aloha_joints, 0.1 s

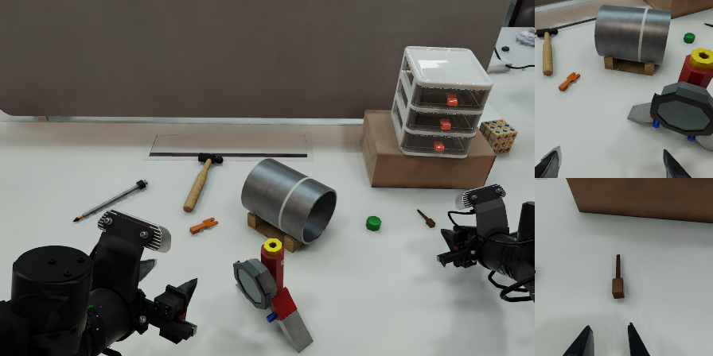R joints -11 115 54 31 -27 -15, 498 -328 37, 84 28 -47, 31 -95 0, 23. L joints -35 58 31 3 -9 -3, 297 124 169, 81 -40 -42, -44 -90 1, 63. Camera -43 1 606, 77 0 -63, 0 -100 0
[-0.619, 1.013, 0.546, 0.058, -0.164, -0.050, 0.72, -0.197, 2.010, 0.934, 0.544, -0.466, -0.267, 0.26]

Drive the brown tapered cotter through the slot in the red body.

[-0.619, 1.013, 0.546, 0.058, -0.164, -0.050, 0.73, -0.199, 2.012, 0.937, 0.544, -0.466, -0.269, 0.26]
